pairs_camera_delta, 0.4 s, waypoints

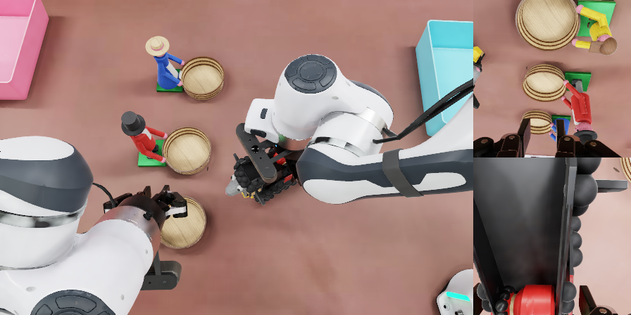R 110 12 816, 2 36 93, -49 -81 32, 88. L -147 65 657, 0 -24 97, -100 3 1, 26. Camera 896, -2 -36 -93

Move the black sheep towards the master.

R: position x=+0 y=+0 z=+0 rotation rx=+0.1 ry=+0.0 rz=+0.0 grip=-40 | L: position x=+0 y=+0 z=+0 rotation rx=+0.1 ry=+0.0 rz=+0.0 grip=-1
